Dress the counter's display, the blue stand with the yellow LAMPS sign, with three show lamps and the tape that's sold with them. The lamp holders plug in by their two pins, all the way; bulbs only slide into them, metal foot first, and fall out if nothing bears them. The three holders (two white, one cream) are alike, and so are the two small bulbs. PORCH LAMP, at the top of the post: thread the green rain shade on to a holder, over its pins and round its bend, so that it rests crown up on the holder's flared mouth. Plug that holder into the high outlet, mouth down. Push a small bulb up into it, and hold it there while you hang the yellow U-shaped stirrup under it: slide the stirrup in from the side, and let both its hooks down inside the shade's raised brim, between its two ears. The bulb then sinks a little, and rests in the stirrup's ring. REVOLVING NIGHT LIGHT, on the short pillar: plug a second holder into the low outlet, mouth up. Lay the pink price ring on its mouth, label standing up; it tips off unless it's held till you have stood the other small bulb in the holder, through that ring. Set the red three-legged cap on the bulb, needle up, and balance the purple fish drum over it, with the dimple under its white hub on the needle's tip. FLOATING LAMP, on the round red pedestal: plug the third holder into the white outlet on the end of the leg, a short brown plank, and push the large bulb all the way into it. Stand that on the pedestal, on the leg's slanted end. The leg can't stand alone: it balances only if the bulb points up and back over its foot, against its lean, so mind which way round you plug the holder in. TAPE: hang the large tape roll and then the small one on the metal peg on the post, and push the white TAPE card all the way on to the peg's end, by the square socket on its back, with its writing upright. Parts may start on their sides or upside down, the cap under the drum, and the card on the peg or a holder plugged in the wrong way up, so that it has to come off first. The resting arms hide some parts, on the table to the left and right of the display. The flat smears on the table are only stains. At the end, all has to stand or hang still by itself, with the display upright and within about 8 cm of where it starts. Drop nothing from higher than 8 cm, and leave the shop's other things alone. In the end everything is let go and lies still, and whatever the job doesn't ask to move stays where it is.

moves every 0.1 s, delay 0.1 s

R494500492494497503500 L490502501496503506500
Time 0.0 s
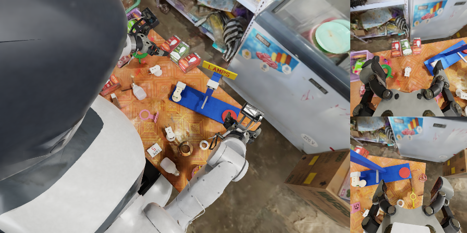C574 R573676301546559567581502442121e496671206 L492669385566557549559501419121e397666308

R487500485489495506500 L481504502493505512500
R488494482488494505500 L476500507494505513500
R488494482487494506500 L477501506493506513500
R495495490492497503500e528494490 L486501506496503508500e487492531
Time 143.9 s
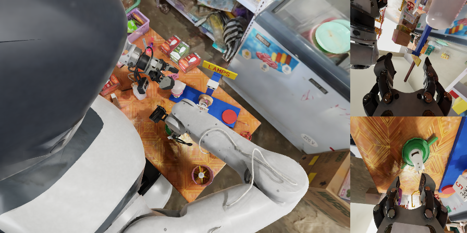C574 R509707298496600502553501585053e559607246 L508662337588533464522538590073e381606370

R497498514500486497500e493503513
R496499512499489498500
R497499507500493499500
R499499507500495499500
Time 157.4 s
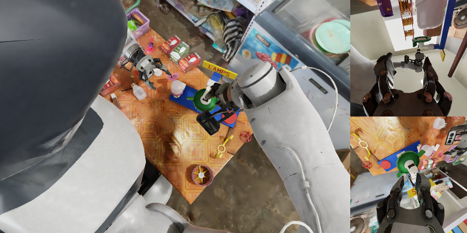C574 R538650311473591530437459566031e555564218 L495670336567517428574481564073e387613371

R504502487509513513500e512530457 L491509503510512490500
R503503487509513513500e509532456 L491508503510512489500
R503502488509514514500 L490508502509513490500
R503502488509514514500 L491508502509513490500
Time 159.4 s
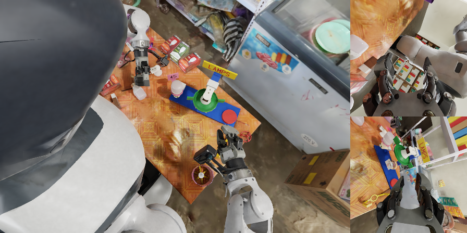C574 R546656288487524596554421527031e526618157 L473685339504549413536418455073e406613374

R503510487505514514500 L492507501510515491500
R502511487505514513500 L492506500509515490500
R502511486504514513500 L493506501509515490500
R502513486503514514500e478500493 L492507501509515491500e504485503
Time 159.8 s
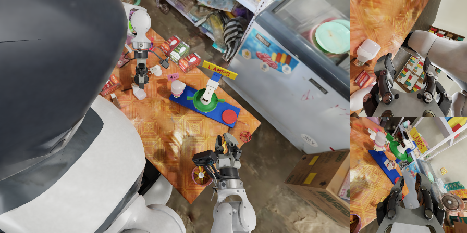C574 R548660283502516599572431509031e515622154 L469688340494561421513422438073e407609375

R502514486503514514500e481499494 L492506502509514491500e503483503
R500517486502513514500 L492506503510515492500
R500517486502513514500 L493506502509516491500
R500518486501513514500 L495506502509516492500
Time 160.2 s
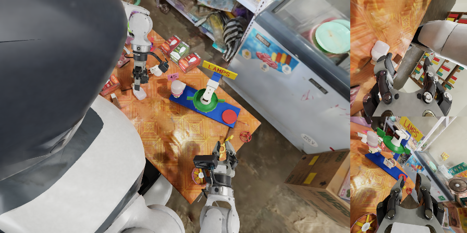C574 R549666278519514597584446492031e506623151 L466691342487573433489432428073e408605376

R501519486500513514500 L496506503509516494500
R500521485499513514500 L498506503509517494500e510488501
R499523485498513515500 L499506502509517493500e510487501
R499526485497513516500 L498506503509517494500
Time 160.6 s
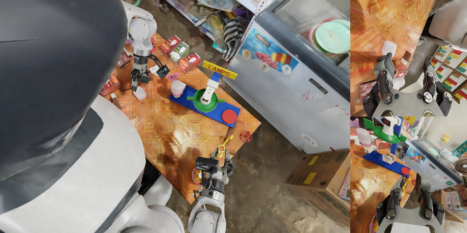C574 R549674272533520592590463476031e498624151 L465694344480583448465444425073e410602376

R499527485497513515500e490499499 L497506503509517494500
R498527485497512515500e491499499 L498507502509517494500
R496529485496511516500 L498507502508517494500
R499528484496512516500 L499511504508517494500
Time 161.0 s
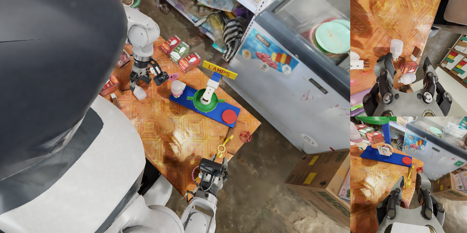C574 R549685266543533584590482461031e493624151 L463697346477591465443458429073e411600376

R499525486496512514500 L500513504508515494500
R499516491498507509500 L500509500505510496500
R499510495499504506500 L500510500503507498500
R501509495499504505500 L501513503503506498500
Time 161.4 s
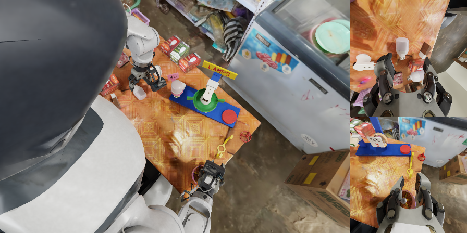C574 R548693262546543578587493452031e490625151 L463702348478595477430468436073e411602376

R501509495499505505500 L500514503502505498500
R500508496499504504500 L500512504502504499500
R500506497499503503500 L500510503502503499500
R500505497499502503500 L500508502
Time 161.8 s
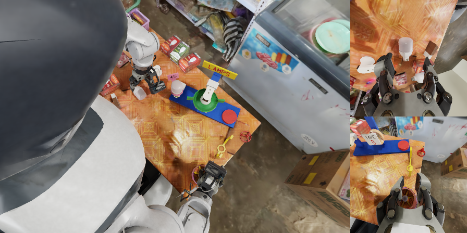C574 R549696260548547574585497447031e489626151 L464707349479596481425472439073e412604376

R500505497500502503500 L499507502501502500500
R500505498500502502500 L500507503502503499500
R500505497499502502500 L500508502502503499500
R500504498 L499506501
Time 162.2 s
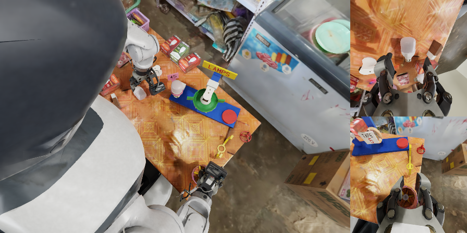C574 R548697259548549573584500445031e488626152 L464709351480597484423475441073e412605375

R500502499 L500503500
hold
hold
hold
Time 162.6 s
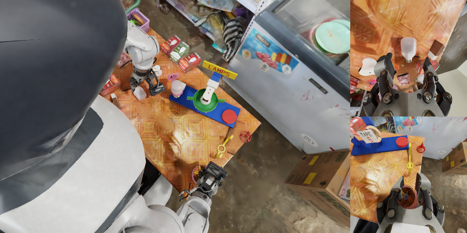C574 R548698259548549573583500445031e488628152 L464710351480597484423475442073e412606375

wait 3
R506507508 L497511498
R510513514 L496520496
R509510513 L495518496
R508507512 L496514497
R507507511 L498513498
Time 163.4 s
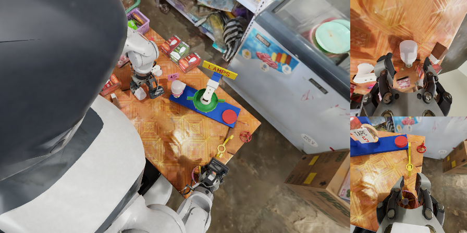C574 R552703264548549572583500444031e491634155 L462717349480597484423475442073e413609375

R507506510 L497512498
R504504507 L498508499
R504503506 L498506499
R504503505 L499506499
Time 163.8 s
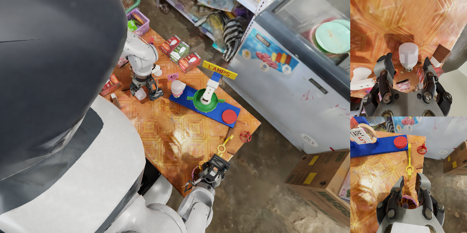C574 R553704266548549572583500444031e493637157 L461720349480597484423474442073e414611374

R504503505 L499507499
R503503505 L499507499
R503504506 L498507499
R503503505 L499505499
